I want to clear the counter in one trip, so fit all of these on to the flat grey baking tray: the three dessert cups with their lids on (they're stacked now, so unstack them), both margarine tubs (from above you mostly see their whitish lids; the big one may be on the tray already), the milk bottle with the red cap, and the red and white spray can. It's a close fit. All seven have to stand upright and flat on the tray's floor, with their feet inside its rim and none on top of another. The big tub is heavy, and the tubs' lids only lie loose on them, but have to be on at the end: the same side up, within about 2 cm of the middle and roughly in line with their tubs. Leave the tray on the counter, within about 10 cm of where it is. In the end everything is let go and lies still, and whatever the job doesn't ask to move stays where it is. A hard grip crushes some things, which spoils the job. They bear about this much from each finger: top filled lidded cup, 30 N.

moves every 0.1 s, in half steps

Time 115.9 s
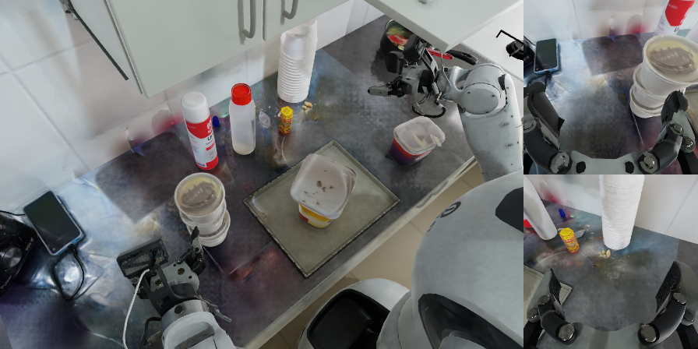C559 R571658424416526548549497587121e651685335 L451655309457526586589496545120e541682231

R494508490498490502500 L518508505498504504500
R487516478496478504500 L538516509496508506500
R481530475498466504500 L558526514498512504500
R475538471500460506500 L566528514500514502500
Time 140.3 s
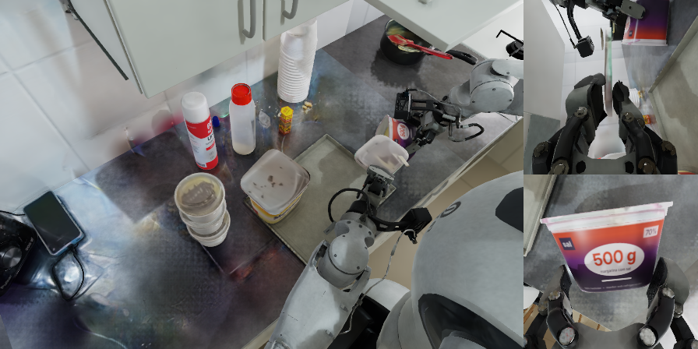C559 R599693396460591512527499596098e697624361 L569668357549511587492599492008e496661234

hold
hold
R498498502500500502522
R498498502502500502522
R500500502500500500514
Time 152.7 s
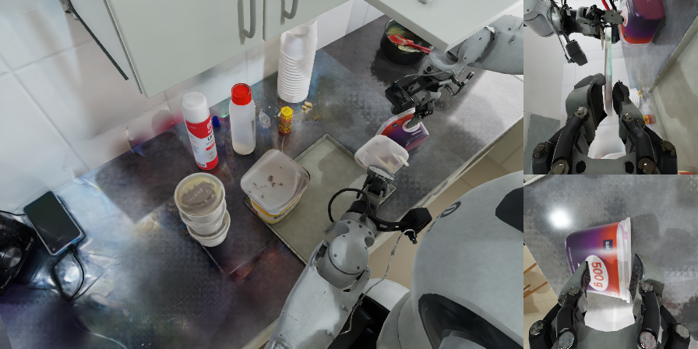C559 R597685405474595483460505591050e682618379 L569668357549511587492599492008e496661234

R506496490500502510500
R504494488498502512500
R506494488498504512500
R506494488500504514500
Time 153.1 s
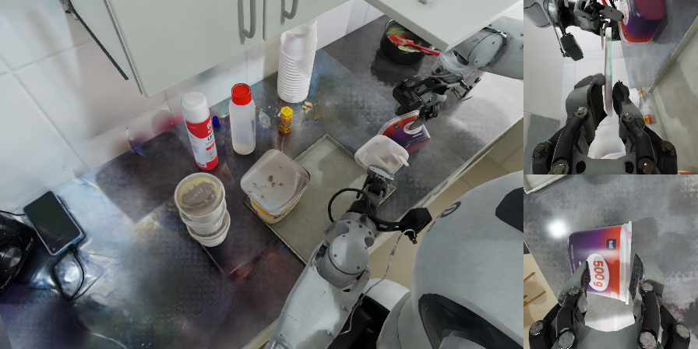C559 R598684403465592484462502592050e687620374 L569668357549511587492599492008e496661234

R506492488500502514500
R508492486500502514500
R508494486501504516500
R509494484501504518500
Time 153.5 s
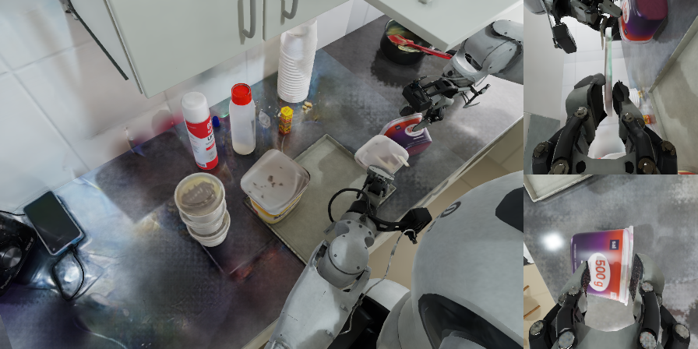C559 R598682402456589485464497593050e692621368 L569668357549511587492599492008e496661234

R509494482503502518500
R509496480503502516500
R511496480503502518500
R511496480503502520500
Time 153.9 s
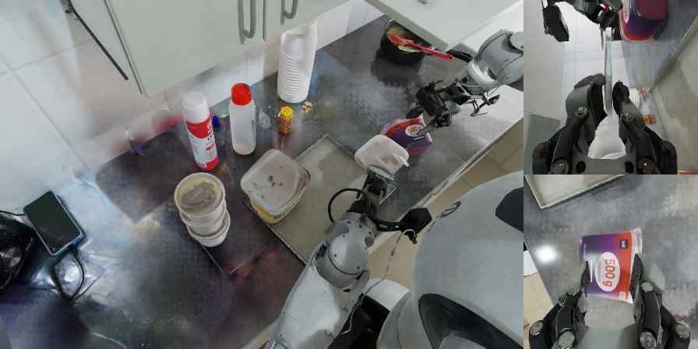C559 R600681398445582488466490593050e698625358 L569668357549511587492599492008e496661234

R513496480505502520500
R515496477505502520500e526510437
R515496481503502516500e520502445
R517502483502502512500
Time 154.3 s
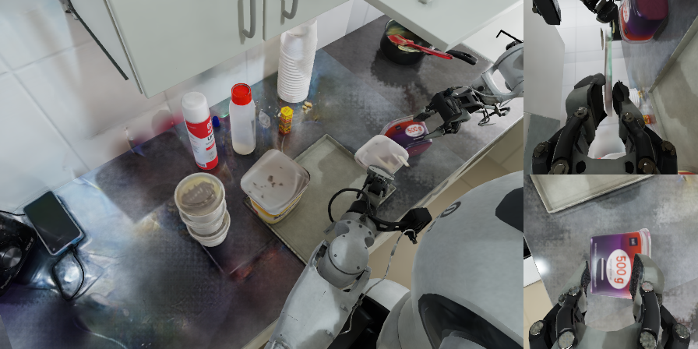C559 R603680394434574492469482593050e703628346 L569668357549511587492599492008e496661234

R508500492502502508500
R502500496e504496492
Re502490502
hold
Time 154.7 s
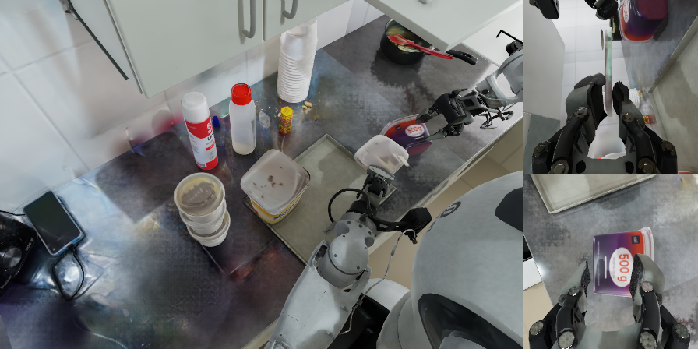C559 R604681394431572493470480594050e704628343 L569668357549511587492599492008e496661234

hold
hold
hold
R500500504502502494535
R502500508506504490535
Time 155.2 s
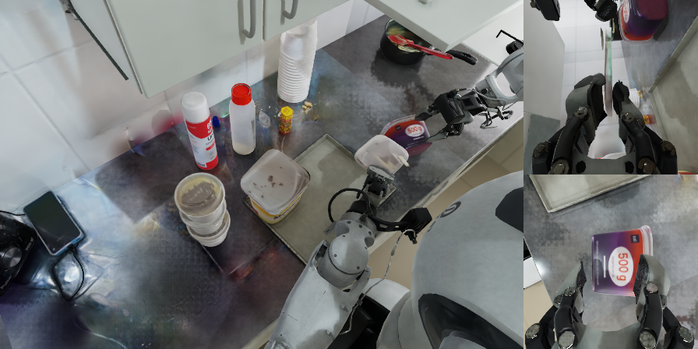C559 R604681394432573494471481594062e704628343 L569668357549511587492599492008e496661234

R502502510506502488540
R502504512506502486531e497464522
R500506514507504484529e495462526
R502512510505504484517
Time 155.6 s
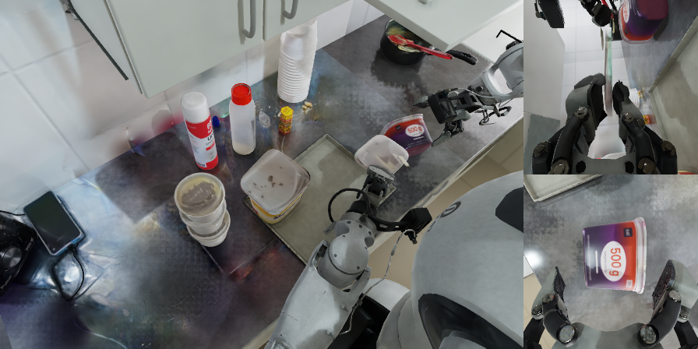C559 R605681397440580500472479594112e703622347 L569668357549511587492599492008e496661234

R494524510504502486508
R484534511504502488500
R480540505502502492500
R480540501
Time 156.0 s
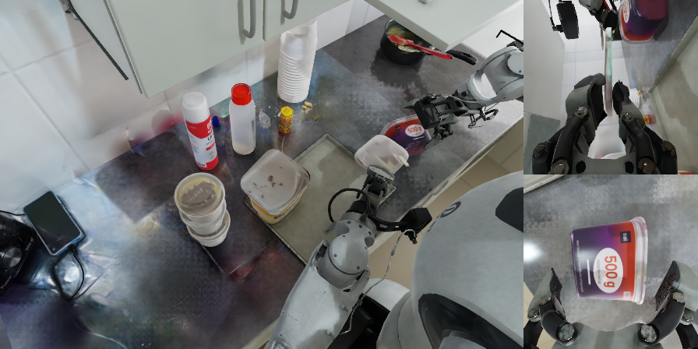C559 R601688399447584504472478593119e701621354 L569668357549511587492599492008e496661234

R490524498498498500495e491488520
R498508498498498500495e496488508
R504502502500500498490
R502502502500502500490
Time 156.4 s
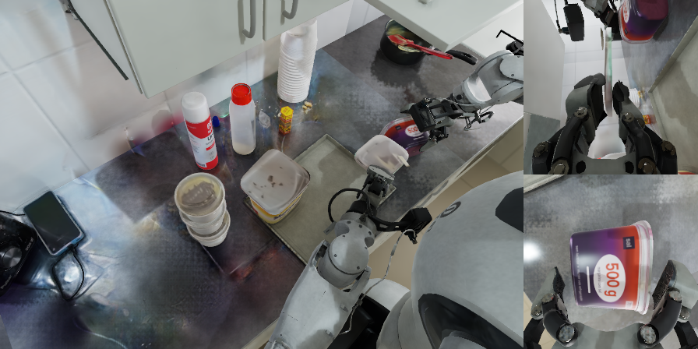C559 R600690399447584503471479593111e700619356 L569668357549511587492599492008e496661234

R500502502500502500490
R502502500500500500490
R502500500500500500490
R500500500500500500490
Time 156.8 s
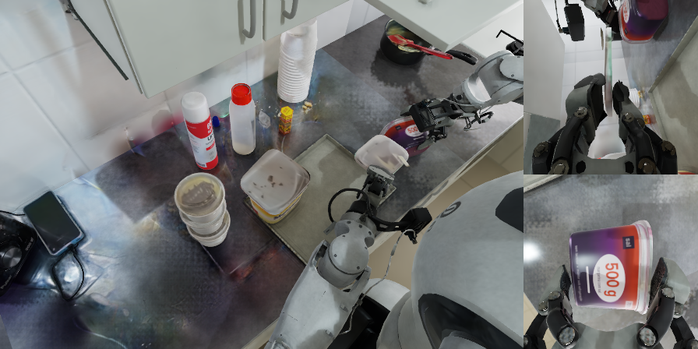C559 R601690399447584503471479593098e700619356 L569668357549511587492599492008e496661234

R500500500500500500490
R500500500500500500490
R500500500500500500490
R500500500500500500491
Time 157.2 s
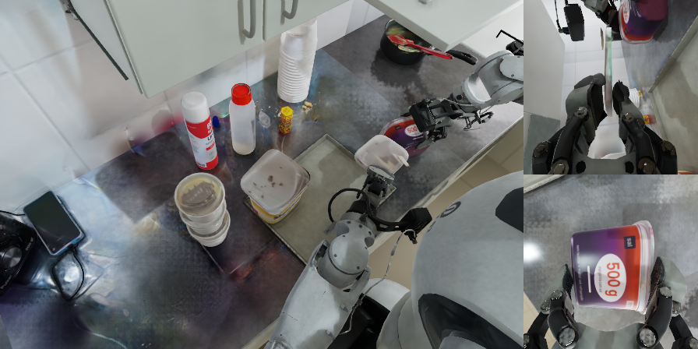C559 R600690399446584503471479593093e700619356 L569668357549511587492599492008e496661234

R500500500500500500495
R500500500500500500495
R500500500500500500495
R500500500500500500505
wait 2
R498500506500508500500
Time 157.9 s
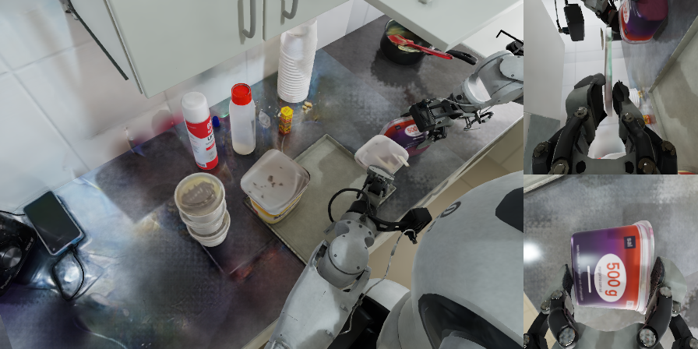C559 R600690399446584504473479594093e700619356 L569668357549511587492599492008e496661234

R496500510500516500500
R492500514500522500500
R489502516498528500500
R489502518498530500500
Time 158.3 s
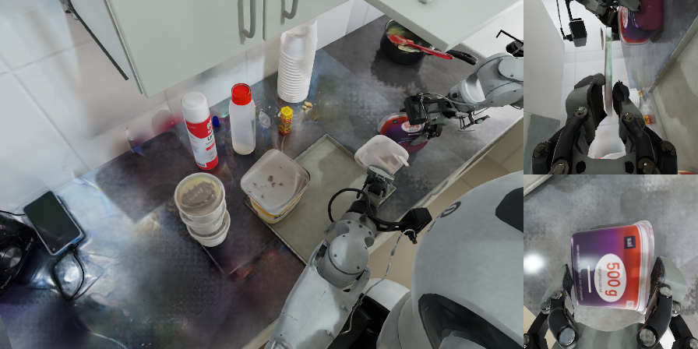C559 R599690403448584513491479597093e699619357 L569668357549511587492599492008e496661234

R489502518500530498500
R489500518500530498500
R489500516500530500500
R489500518500530500500
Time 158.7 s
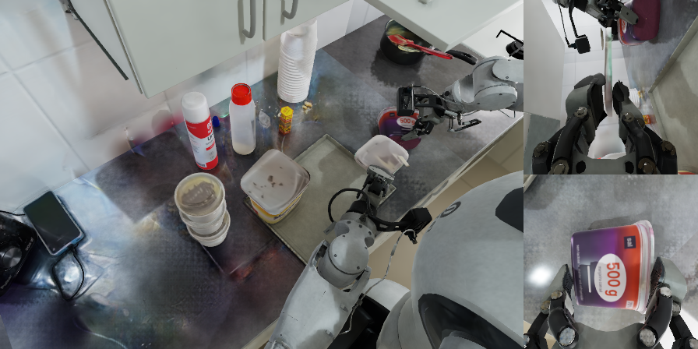C559 R597690408453584526514478597093e697620361 L569668357549511587492599492008e496661234

R487502516498530500500
R487502516498530500500
R487500516500528500500
R487500518500528500500
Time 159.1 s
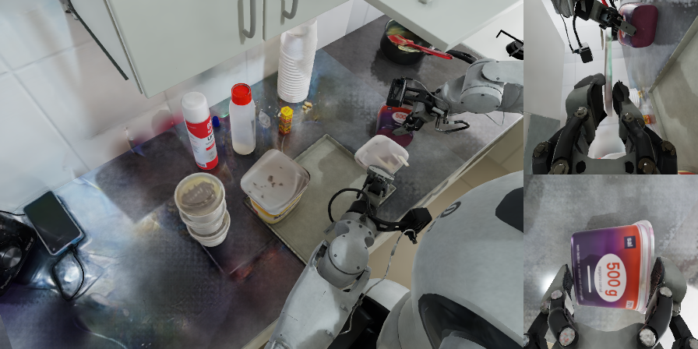C559 R595690413460584536537479591093e693620366 L569668357549511587492599492008e496661234

R487500518500530500500
R488500514500524500500
R490500510498516500500
R494500504498508500527
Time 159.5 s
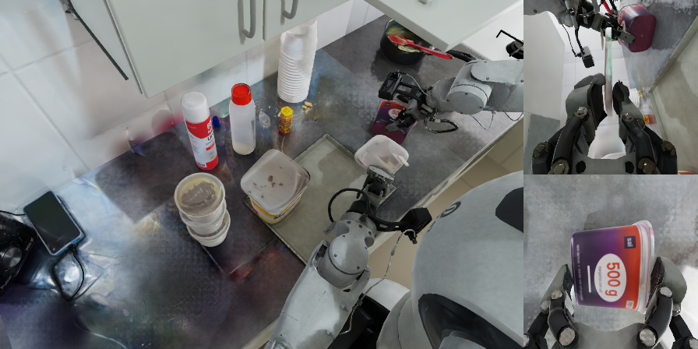C559 R593690416466585542551479584097e690620371 L569668357549511587492599492008e496661234

R496500502500502500527
R498500500500500500518
hold
hold
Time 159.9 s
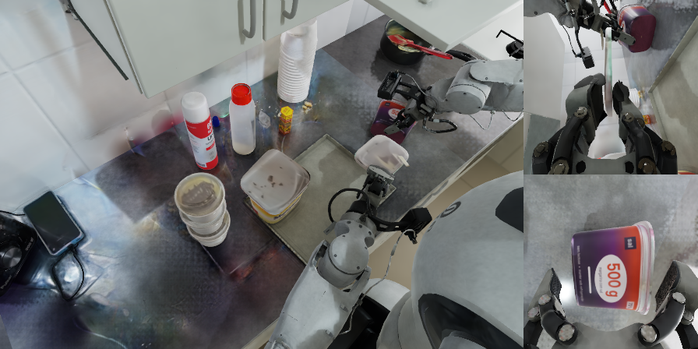C559 R593690416467585542551479583119e690620371 L569668357549511587492599492008e496660234

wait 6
R506484496500500506500 L484500489
R512468494502502512500 L467500475
R512462502503506522500 L455502471
R508466508499508530500 L455502469
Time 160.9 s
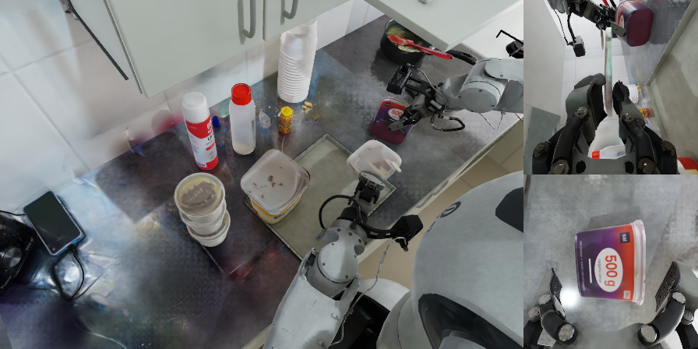C559 R594684415458580542554485583119e695620365 L563669352549510587492599492008e493656228

R511474516495512532494 L455504469
R511480520493512534494 L455504467
R511486524489510536480 L455502469
R513488526485510537483 L457502471
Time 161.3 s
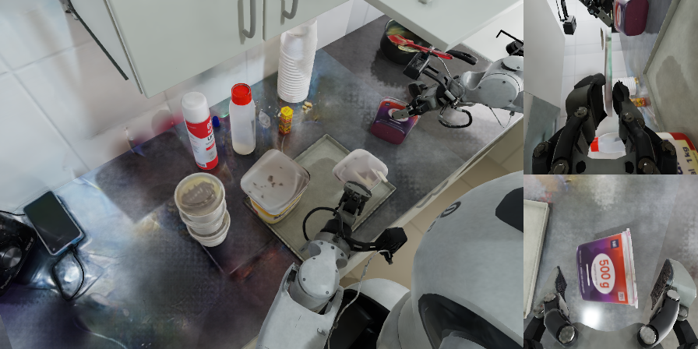C559 R595680418440570540561506579104e700622355 L554669346549510587492599492008e491650220

R513492528483510535474 L475502483
R511494528481508535482 L492502494
R513496528477506535474e504494494
R515496530475504535483e500492504
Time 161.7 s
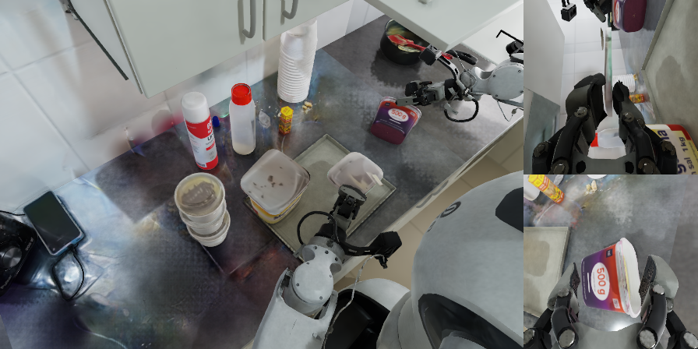C559 R596678423424557532557535574073e701623352 L552669344549511587492599492008e490648217

R515502528473502531474
R513504526471502531482
R513506526469498529473
R513508524465496527481
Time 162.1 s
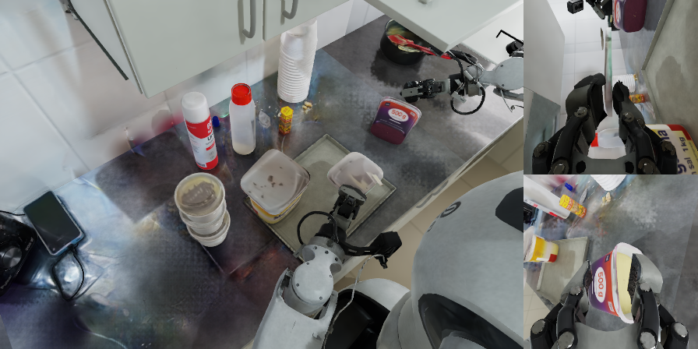C559 R598678427412543519545564563041e699623357 L552669344549511587492599492008e490648217

R511508522463496527473
R509512520463494525481
R509516516463492521489
R506518510461490517500
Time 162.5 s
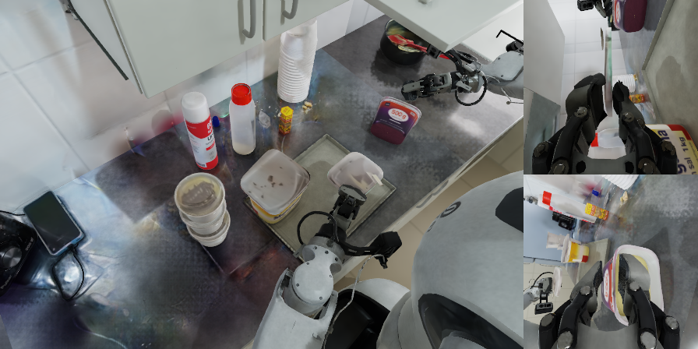C559 R599678429404528503526586543019e693622367 L552669344549511587492599492008e490648217

R504520506468490511500
R502518502476492507500
R502512500488496502500
R502510500
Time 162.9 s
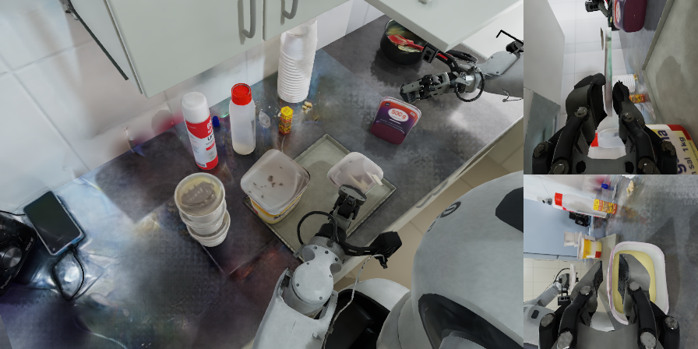C559 R599680430403523495520593532018e687621374 L552669344549511587492599492008e490648217

R502504500
hold
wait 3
R494504488
R485508476
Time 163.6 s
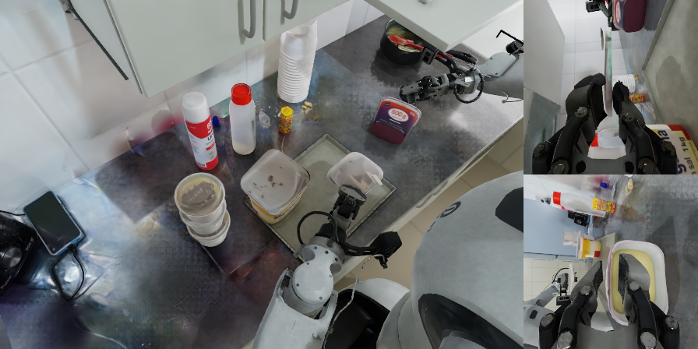C559 R598681428403523495520592532018e687621374 L552669344549511587492599492008e490648217

R483508471
R483508471
R489500478
R494492486
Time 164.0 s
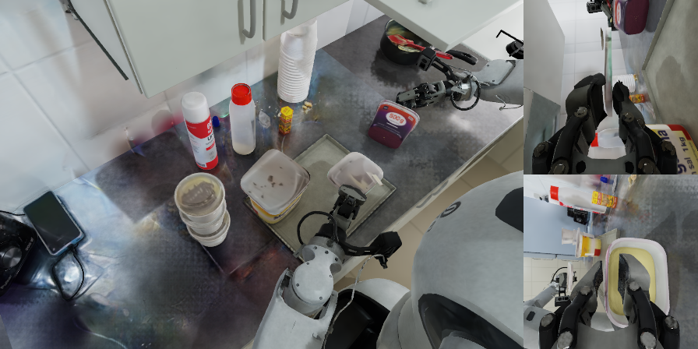C559 R595682424403523495521592532018e689621372 L552669344549511587492599492008e490648217

R494486488506500498500
R489482484512498494500
R485478478516496489500
R483476477520494487500
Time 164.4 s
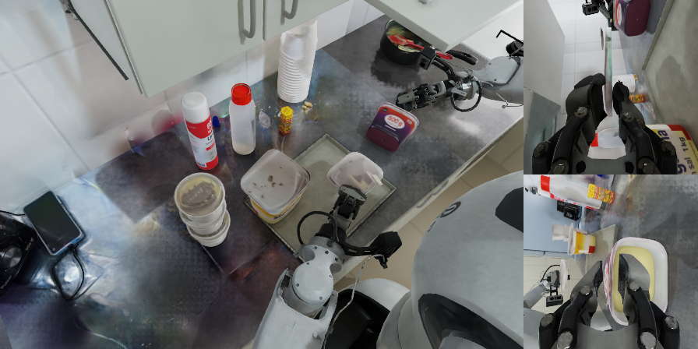C559 R594681420405532495527587540018e693622367 L552669344549511587492599492008e490648217

R481474475522494489500
R481476475522494489500
R481480473520492487500
R481482473520492487500
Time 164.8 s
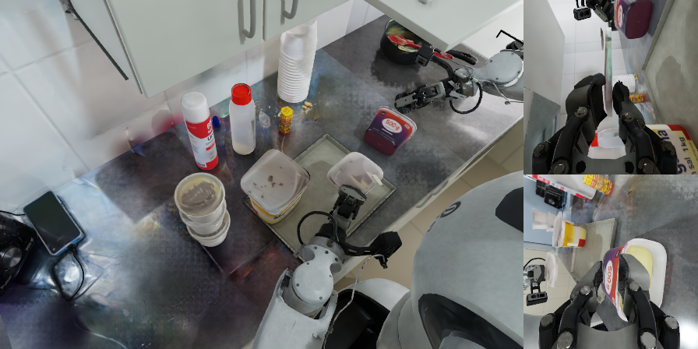C559 R590678414409542495533577554018e696622362 L552669344549511587492599492008e490648217

R481486473522494487500
R483488471522494487500
R483490469520492487500
R483492473520494487500
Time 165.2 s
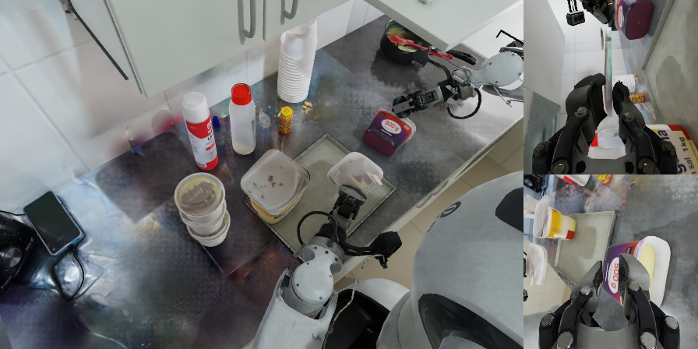C559 R588677409414551497537566565018e698622360 L552669344549511587492599492008e490648217

R483496475520494489500
R483498475518492489500
R487502478516494487500e500488502
R491504482514494490500e500488504
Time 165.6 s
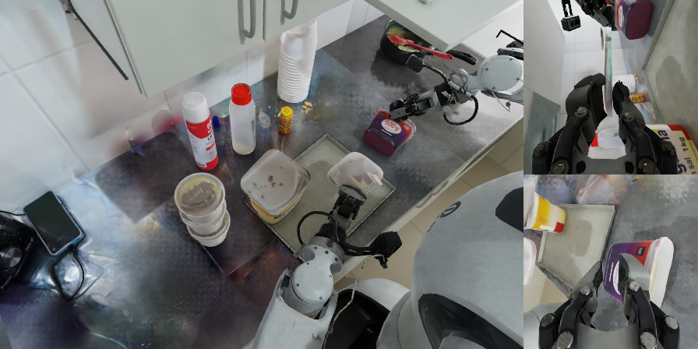C559 R585677404420560501540552576018e698621359 L552669344549511587492599492008e490648217

R496502488508496496500
R498500496
hold
hold
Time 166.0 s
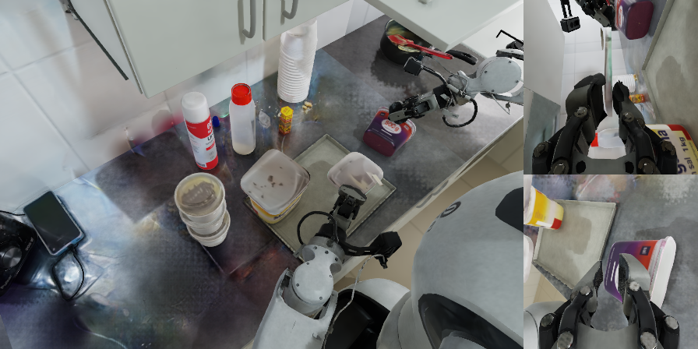C559 R584678403420560502539550577018e698621359 L552669344549511587492599492008e490648217

hold
R517492517500502500492
R533486535498504500492
R550482556496514506491
R560482566494522510494
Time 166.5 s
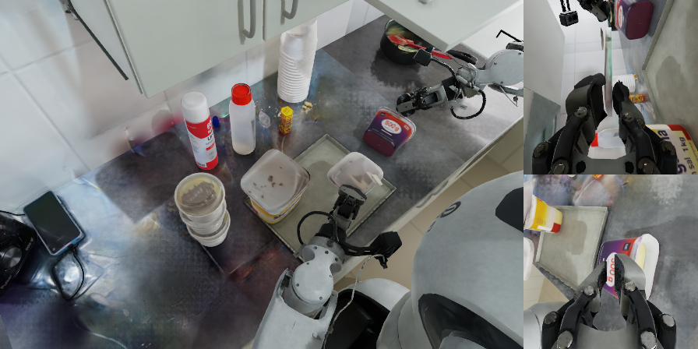C559 R590675409419559503541552575008e699621357 L552669344549511587492599492008e490648217

R556506556492524508492
R543524543492522508500
R521544515494514506500
R506556500498506502500e496486512
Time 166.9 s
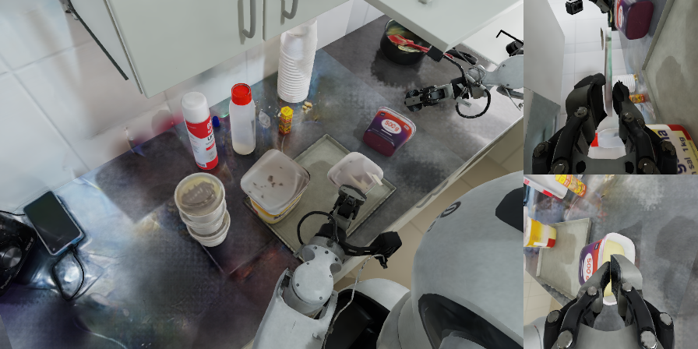C559 R598680418417554513548558566000e701621353 L552669344549511587492599492008e490648217

R487542478e494486512
R477526467
R471508461500502500500
R473502461502502500500
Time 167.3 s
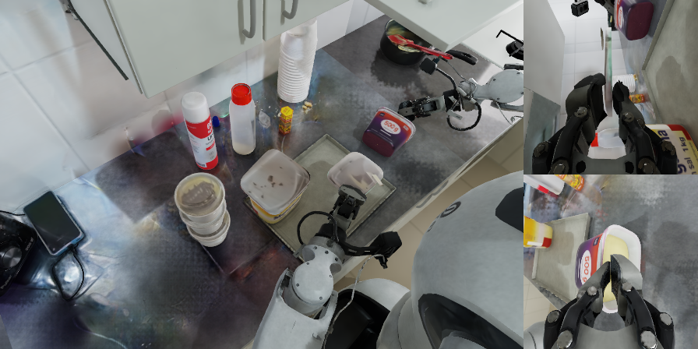C559 R594685412417554515550557565000e701620354 L552669344549511587492599492008e490648217

R475500461502502502500
R475500461502502502500
R475500461504502500500
R475500461
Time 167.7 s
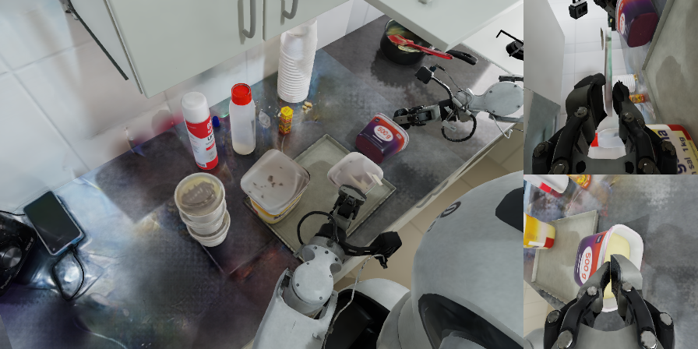C559 R589685405418554518551556566000e701619353 L552669344549511587492599492008e490648217

R477500463502502500500
R479500467
R487498478e498490506
R494500492e498490506
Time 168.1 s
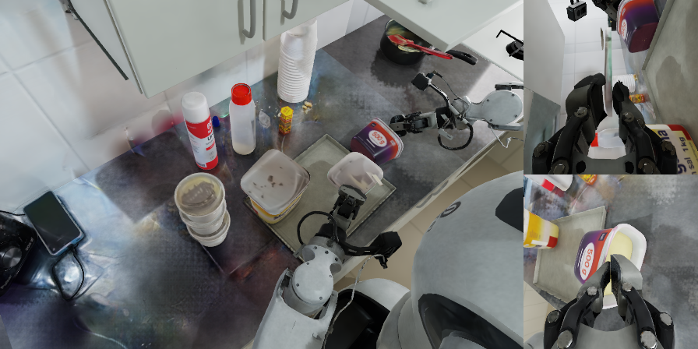C559 R586684400418554520552555565000e701618353 L552669344549511587492599492008e490648217

hold
hold
hold
hold
R488498504
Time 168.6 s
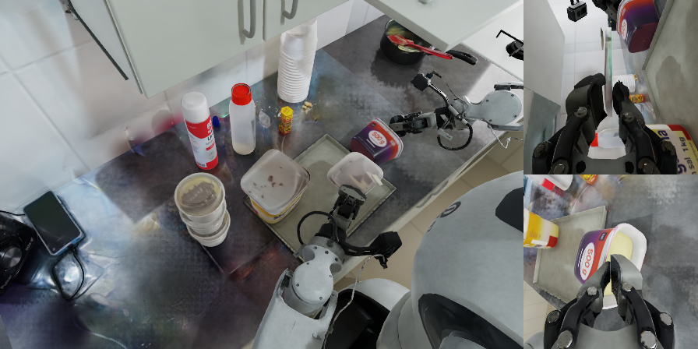C559 R586685400418554519552555566000e701618353 L552669344549511587492599492008e490648217

R478498511
R472490505504498498500
R474482497506496496500
R474476487506494496500
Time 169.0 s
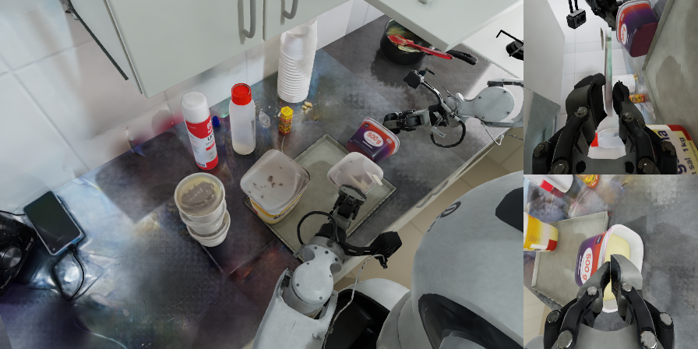C559 R581683401419555520553552567000e699619358 L552669344549511587492599492008e490648217

R475474485506494496500
R473474483506494496500
R473474483506494496500
R473478479506494496500
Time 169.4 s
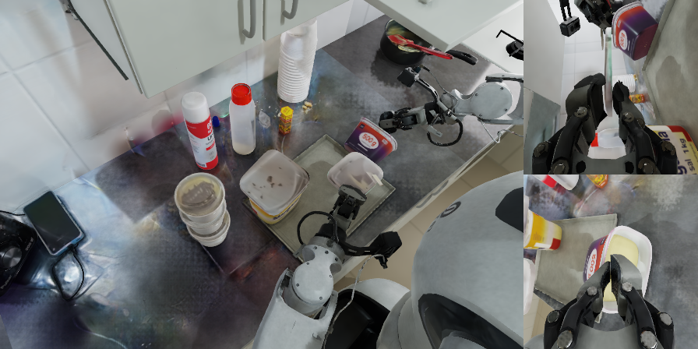C559 R576679398421558520552548570000e698619360 L552669344549511587492599492008e490648217

R473480479506496496500
R471484477506494494500
R471486477506494494500
R471490477506494494500
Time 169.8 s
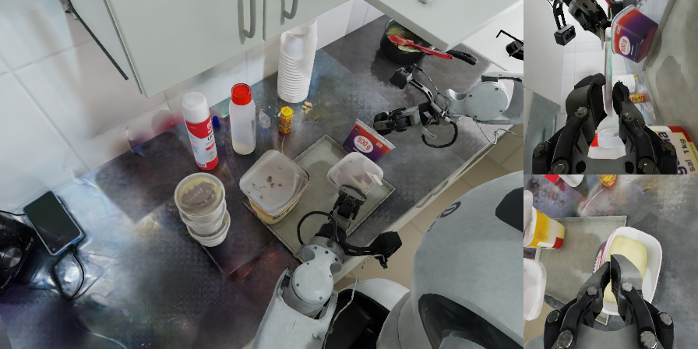C559 R571676394423561520553542574000e695619364 L552669344549511587492599492008e490648217

R471494477506492492500
R473498477506492492500
R475502479506494492500
R486502486504496494500
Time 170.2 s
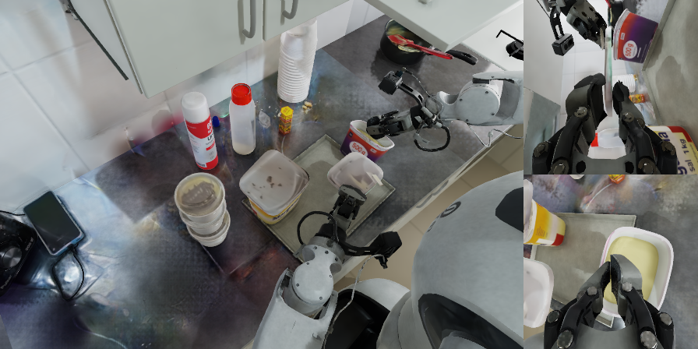C559 R566676391426564519552537577000e691620370 L552669344549511587492599492008e490648217

R494498492
hold
hold
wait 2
R516488507504500510514
